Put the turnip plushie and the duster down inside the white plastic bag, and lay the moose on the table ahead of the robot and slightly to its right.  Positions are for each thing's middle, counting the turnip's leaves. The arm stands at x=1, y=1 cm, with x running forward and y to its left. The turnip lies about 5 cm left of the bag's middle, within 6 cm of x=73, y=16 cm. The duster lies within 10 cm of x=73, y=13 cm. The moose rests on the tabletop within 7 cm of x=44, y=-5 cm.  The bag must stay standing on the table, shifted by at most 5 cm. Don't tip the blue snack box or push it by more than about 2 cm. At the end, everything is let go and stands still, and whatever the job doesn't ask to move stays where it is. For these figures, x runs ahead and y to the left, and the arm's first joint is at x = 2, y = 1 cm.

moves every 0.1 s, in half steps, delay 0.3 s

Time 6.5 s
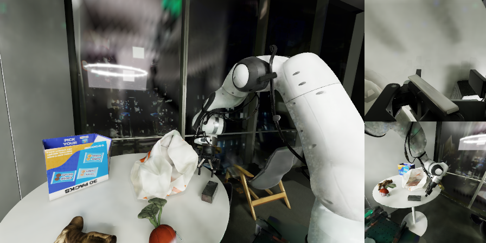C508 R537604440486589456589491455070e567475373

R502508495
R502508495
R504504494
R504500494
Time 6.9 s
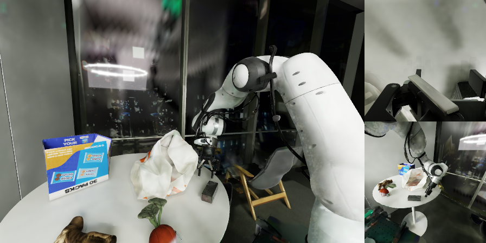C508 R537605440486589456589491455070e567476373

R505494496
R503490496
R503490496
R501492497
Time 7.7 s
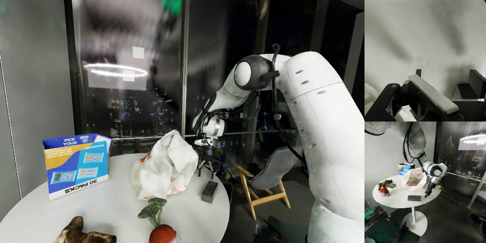C508 R537605439486589458589493455070e568474373

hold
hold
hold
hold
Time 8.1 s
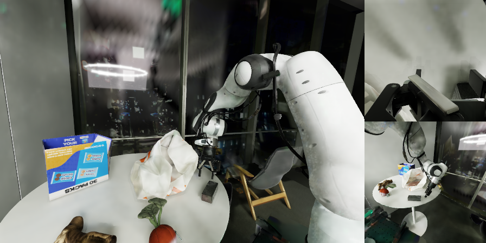C508 R537605439486589458589492455070e568474372

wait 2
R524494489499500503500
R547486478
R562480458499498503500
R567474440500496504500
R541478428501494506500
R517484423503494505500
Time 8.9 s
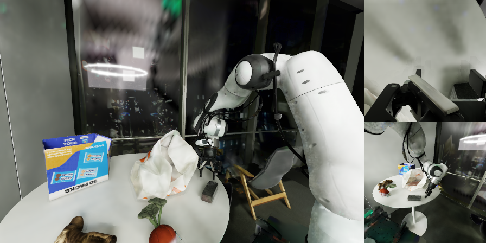C508 R540606438486589457588491454070e569473372

R500492429503496505500
R495494447503496505500
R490498456503496505500
R488498466502496504500
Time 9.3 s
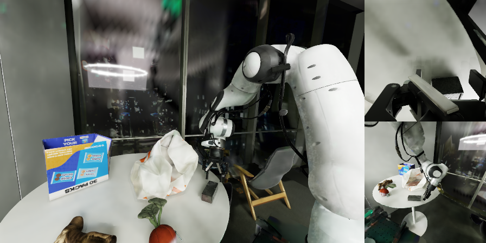C508 R546604430486589456589491454070e573469367

R488500470e516486483
R485500474e517488485
R489498476
R494496478
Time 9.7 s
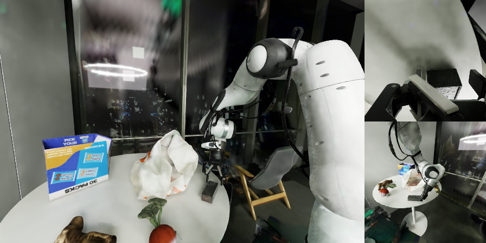C508 R545605424487589456589492456070e574467364

R497496479
R498496481
R498494486
R499492489
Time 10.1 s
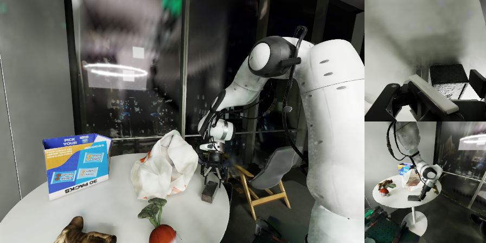C508 R543606420486589456590492457070e575466364

R501492493
R500492496
R501492497
R501492497
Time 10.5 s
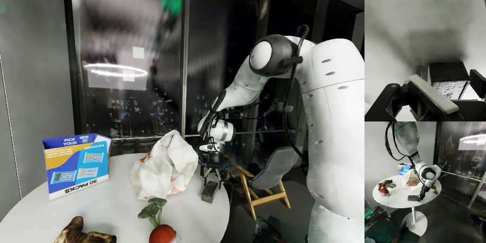C508 R542607419487589456590492457070e575466363

R501492497
R501494497
R499496498
hold
hold
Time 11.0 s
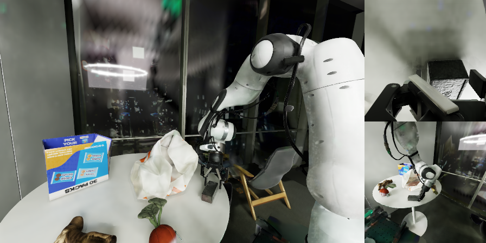C508 R543606419486589456590493457070e575465362

hold
hold
R498502501501502502460
R498502501501502502460
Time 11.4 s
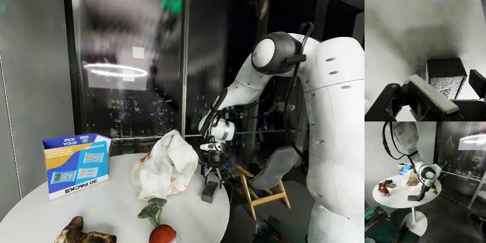C508 R543605419486589457590493456070e576465362

R498500501501500502460
R498500501500500500460
R498498501500500500460
R498498501500500500460
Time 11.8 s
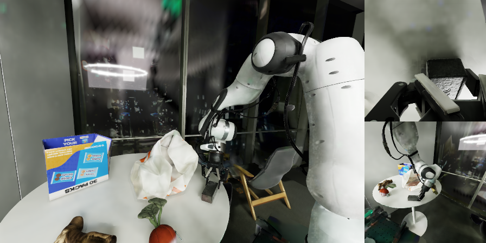C508 R543606419486589457590493456052e576465362

R504480500501502502460
R511464499504506503490
R521444492506510504490
R532430483509516505490
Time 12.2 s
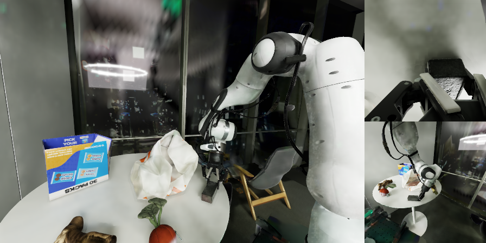C508 R543605419485589457590493456047e577464361

R536412474516524506490
R538400469521530508490
R524392471528536509490
R509388476533538509490
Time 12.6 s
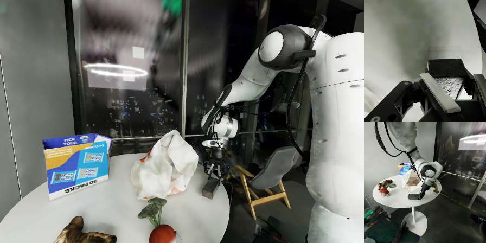C508 R545600419482590461587496451047e580461356

R485394487535540508490
R468400497537540507490
R447412510537538507490
R434422520536538505490
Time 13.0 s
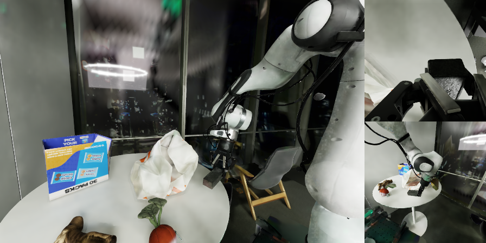C508 R547585418473593477577507437047e591455339

R425436529534534506490
R421446535531532505490
R431460532525526506490
R430470535522524505490
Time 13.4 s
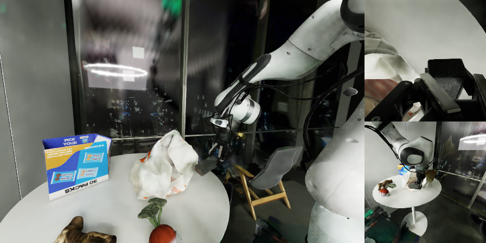C508 R540572421468595502563523426047e598454323

R433476536522522505490
R434480538520520504490
R448490531514514502490
R457498531511510499490
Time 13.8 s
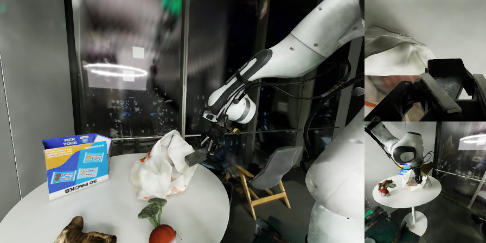C508 R529564426466592520551536422047e598454319

R464504532510510498490
R467504533510508498490
R469504532508506498490
R470504530505504497490
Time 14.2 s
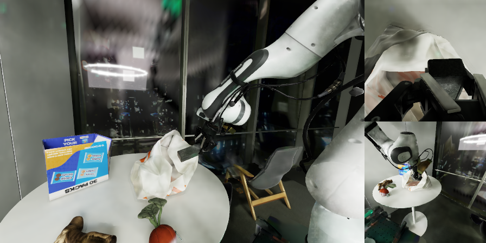C508 R522561429466589531544544422047e596454319

R472504531504504498490
R471502532504504498490
R471500532504504498490
R470502530504504498490
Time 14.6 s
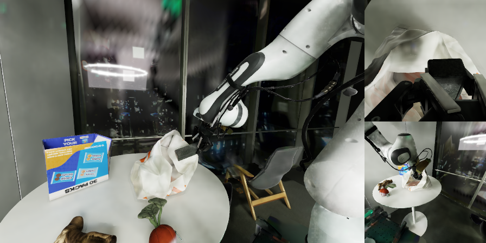C508 R519561431467587537540548422047e593454321

R474504525
R480504523
R483506521
R485504520
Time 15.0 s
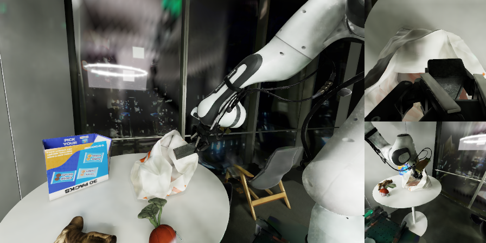C508 R517560433468586539539550422047e592454321

R485504520
R484504518
R486506518
R490506511
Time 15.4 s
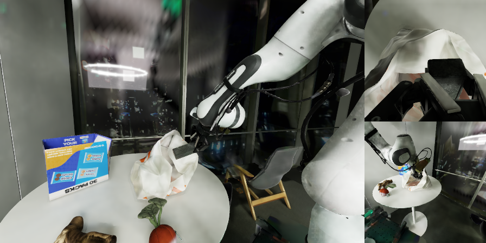C508 R516560433468586540538550422047e591454322

R494504507
hold
hold
R503496496
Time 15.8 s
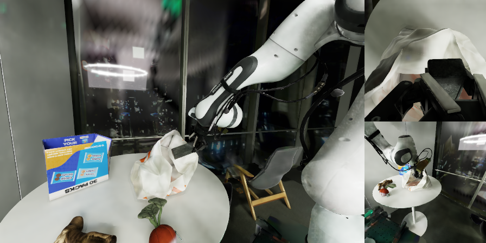C508 R514561436469587539539549422047e589454325

R503496496
R502496495
R503496496
R503496496
R503496496
R503496496
R503498496
R503498496
R505500496
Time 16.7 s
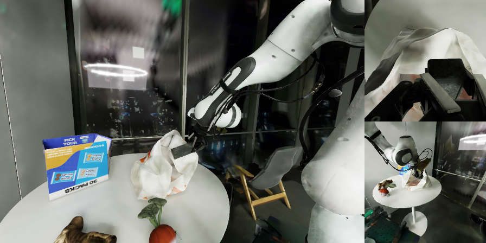C508 R514561436469586539539549422047e589454326

R504502494
R504504494
R504504494
R503504496
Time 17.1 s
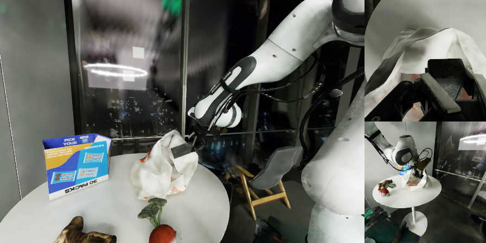C508 R514560436468586540539550422047e589454325

R503502496
hold
hold
hold
hold
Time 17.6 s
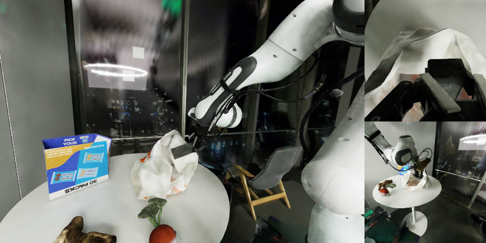C508 R515561436469586539539549422047e589454325

hold
R478512491500496500490
R457522483
R441532477497492499490
R432542481497492499490
R431548490498490501490
R428550498501490502490
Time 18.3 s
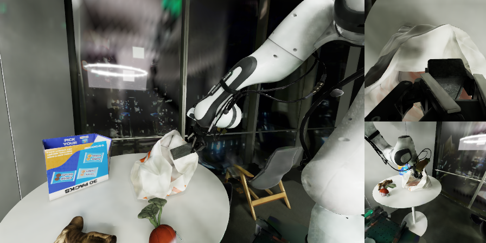C508 R512562433468587539540549423047e589454325

R424554503501488502490
R418558504499486503490
R415566507497486504490
R414572510497486504490
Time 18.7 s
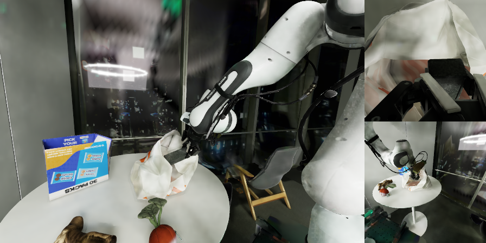C508 R504568428468588536545547425047e585454329

R419574516497488504490
R424576518495492504490
R432574521493498508490
R435574522491502509490
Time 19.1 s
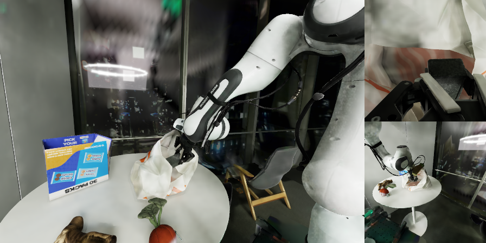C508 R497575426466588533550546427047e581456336

R440572524487510510490
R446568526485516511490
R454554524487514510490
R455548521487518510490
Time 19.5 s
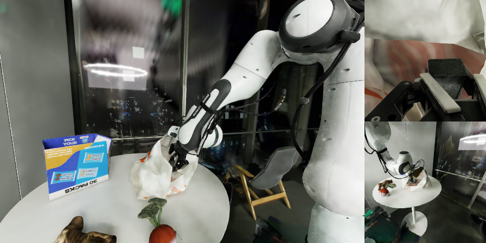C508 R490586426465589528550543425047e575459347

R458542520485522511490
R462540518485522509490
R466536518486520509490
R468536517486520509490
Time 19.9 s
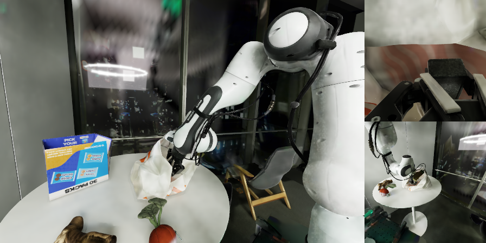C508 R487591427464590525544540419047e571462353

R471534514486522509490
R471534514486522507490
R472532511484522508490
R475528512487518506490
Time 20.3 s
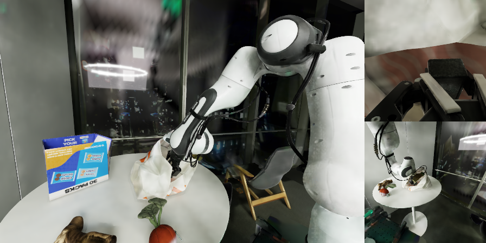C508 R485595428464590523532535412047e569464356

R479524512491512504490
R480518509495506503490
R482516509496504502514
R484514508496502502513
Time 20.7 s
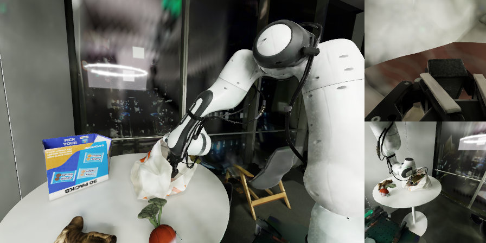C508 R483597429463591521524531408047e568465358

R486514509496502502513
R488514508498500501507
R493512508
R495508504
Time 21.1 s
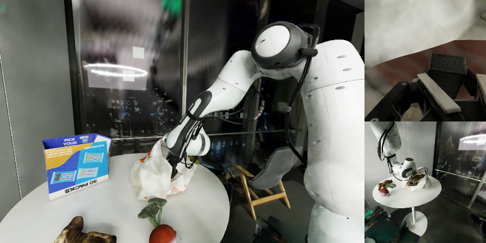C508 R482598429463590521521530407060e567466359

R499504503
hold
R503496501
R502496499
